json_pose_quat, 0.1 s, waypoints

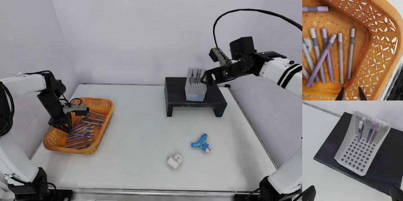R 435 -258 284, 65 32 -69, 44 -90 -1, 94. L 249 380 114, -20 -26 -95, -90 -33 28, 18. Camera -169 10 668, 75 1 -66, 2 -100 1
{"right": {"position": [0.435, -0.258, 0.284], "rotation": [0.091, -0.895, -0.206, -0.384], "gripper": 0.094}, "left": {"position": [0.249, 0.380, 0.114], "rotation": [0.164, 0.815, -0.556, -0.011], "gripper": 0.018}}

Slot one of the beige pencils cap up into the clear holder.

{"right": {"position": [0.435, -0.259, 0.284], "rotation": [0.090, -0.898, -0.201, -0.382]}, "left": {"position": [0.248, 0.380, 0.084], "rotation": [0.164, 0.812, -0.559, -0.012], "gripper": 0.017}}
